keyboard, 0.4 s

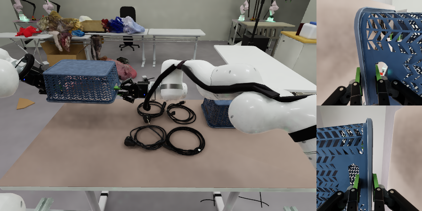R -207 414 763, -100 1 1, 1 100 0, 26. L -487 416 768, 87 50 -1, 50 -87 -1, 25. Camera 571, 1 55 84, 100 -1 0

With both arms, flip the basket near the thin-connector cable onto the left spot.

R> d9 f1 w1 z15 L> s1 x25
